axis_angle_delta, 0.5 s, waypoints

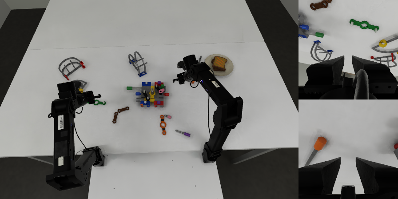R 427 -199 70, 45 8 -89, -23 97 -3, 30. L 270 304 174, 64 -15 -75, -1 98 -20, 17. Camera -170 9 908, 49 0 -87, -3 -100 -2

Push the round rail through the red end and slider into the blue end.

right position: 1.0 -3.7 -0.5; rotation: -0.01 -0.31 -0.95 23.4; gripper: 3.3
left position: 0.0 0.0 0.0; gripper: 1.8
